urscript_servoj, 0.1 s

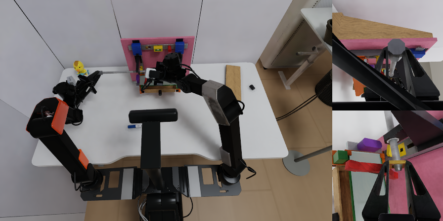R joints 38 117 -91 -7 15 -55, 426 37 181, 55 76 -35, 70 -19 69, 19. L joints 7 103 -32 -76 -37 -92, 431 277 177, 86 -51 1, -1 1 100, 19. Camera -147 -32 806, 49 -1 -87, -5 -100 -1
servoj([0.6601, 2.0506, -1.5807, -0.1199, 0.2695, -0.9686]) # right
rq_move(207) # right
servoj([0.1288, 1.8028, -0.5668, -1.3304, -0.6543, -1.6008]) # left
rq_move(208) # left

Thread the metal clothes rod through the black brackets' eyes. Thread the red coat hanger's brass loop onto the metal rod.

rq_move(239) # right
servoj([0.0986, 1.8010, -0.5627, -1.3325, -0.6267, -1.6007]) # left
rq_move(239) # left
